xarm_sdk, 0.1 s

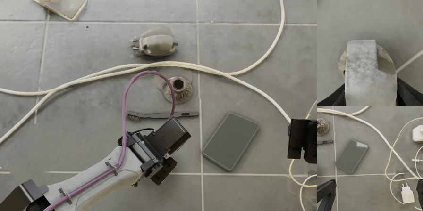R 269 -296 312, 46 -1 -89, 0 -100 1, 90. L 246 -1 47, 14 -10 -99, -64 -77 -1, 43. Camera 99 -16 949, 31 1 -95, 5 -100 0
right.set_servo_cartesian([268.7, -296.0, 312.1, 179.4, -27.6, 0.3])
right.set_gripper_position(850)
left.set_servo_cartesian([246.3, -0.9, 47.2, -179.1, -9.7, -40.1])
left.set_gripper_position(411)

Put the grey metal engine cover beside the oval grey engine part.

right.set_servo_cartesian([268.7, -296.0, 312.2, 179.4, -27.6, 0.3])
left.set_servo_cartesian([250.5, -6.8, 97.0, -179.5, -13.5, -40.0])
left.set_gripper_position(0)
